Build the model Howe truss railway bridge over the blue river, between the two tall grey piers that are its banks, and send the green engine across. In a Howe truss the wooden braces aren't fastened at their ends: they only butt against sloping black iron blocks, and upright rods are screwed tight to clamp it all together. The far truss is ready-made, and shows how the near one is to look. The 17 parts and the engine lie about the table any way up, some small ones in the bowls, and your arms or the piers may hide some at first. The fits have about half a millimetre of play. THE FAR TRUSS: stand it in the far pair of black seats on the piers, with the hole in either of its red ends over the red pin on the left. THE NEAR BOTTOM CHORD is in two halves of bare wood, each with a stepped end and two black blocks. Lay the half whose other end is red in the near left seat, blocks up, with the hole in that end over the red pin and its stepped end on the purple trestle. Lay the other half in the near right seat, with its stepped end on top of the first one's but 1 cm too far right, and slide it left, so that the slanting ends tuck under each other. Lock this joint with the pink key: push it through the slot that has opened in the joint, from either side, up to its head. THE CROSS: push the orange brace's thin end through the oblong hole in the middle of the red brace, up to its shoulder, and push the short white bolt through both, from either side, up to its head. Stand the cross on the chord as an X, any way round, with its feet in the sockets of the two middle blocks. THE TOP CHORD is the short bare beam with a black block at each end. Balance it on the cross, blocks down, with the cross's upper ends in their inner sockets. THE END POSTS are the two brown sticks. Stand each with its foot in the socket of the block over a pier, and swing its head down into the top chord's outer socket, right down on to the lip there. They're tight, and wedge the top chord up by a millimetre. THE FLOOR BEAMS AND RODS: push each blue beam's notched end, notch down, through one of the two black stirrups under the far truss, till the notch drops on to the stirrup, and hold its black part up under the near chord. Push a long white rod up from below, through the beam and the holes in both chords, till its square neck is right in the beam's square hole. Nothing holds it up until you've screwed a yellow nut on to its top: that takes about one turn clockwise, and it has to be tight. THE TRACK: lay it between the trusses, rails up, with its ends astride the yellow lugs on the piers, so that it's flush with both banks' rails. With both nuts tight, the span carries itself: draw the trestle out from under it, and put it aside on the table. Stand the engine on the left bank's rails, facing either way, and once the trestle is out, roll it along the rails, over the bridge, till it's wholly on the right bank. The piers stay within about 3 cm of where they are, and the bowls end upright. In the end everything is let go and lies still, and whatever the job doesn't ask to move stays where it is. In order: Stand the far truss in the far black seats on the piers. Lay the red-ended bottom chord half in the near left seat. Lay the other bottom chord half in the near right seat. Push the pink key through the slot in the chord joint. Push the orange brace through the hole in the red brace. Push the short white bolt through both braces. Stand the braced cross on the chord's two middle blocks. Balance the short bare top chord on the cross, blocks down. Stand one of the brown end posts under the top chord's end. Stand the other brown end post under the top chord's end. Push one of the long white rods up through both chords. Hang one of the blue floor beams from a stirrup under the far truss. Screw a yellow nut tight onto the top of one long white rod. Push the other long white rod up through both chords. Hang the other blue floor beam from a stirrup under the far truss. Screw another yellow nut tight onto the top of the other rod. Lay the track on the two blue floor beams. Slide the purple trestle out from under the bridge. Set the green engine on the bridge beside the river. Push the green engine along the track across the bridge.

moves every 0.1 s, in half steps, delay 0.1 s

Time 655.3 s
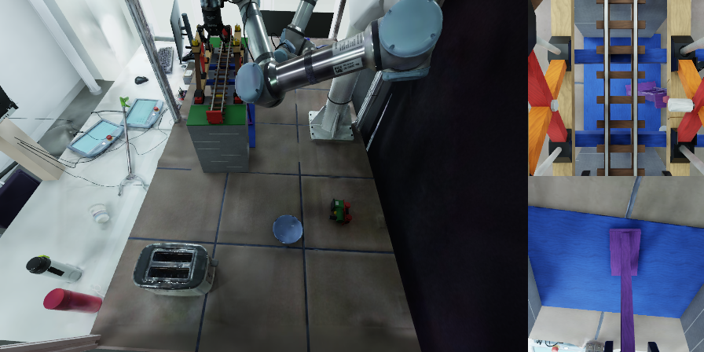C555 R481701531437577489516500401032 L448633514500600500600500502062

R482518499
R484516499
R486514499
R486512499
